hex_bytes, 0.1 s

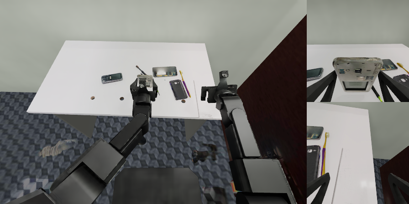R 290 528 382, 7 55 83, 99 -12 0, 99. L -38 506 407, 3 5 100, 100 1 -3, 72. Base. Camera 632, 0 87 50, 100 0 0

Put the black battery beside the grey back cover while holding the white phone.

8008008008008008000227E27FA7F5800800800585800800800
